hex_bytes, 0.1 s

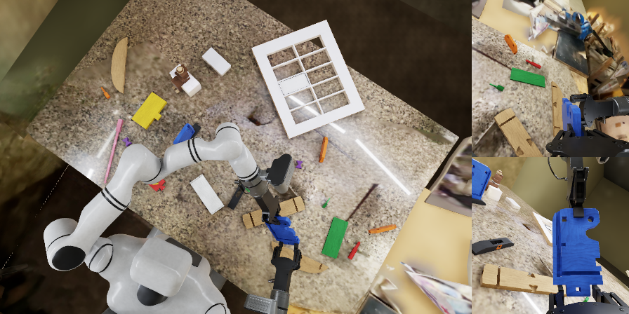R 172 1054 -163, 23 29 93, 82 -56 -3, 48. L 126 966 -75, 42 68 -60, -36 -49 -80, 12. Camera 1163, 1 99 11, 100 -1 0

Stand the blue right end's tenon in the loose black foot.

80E8017908008008003898037877DF7FE7FB831FFF
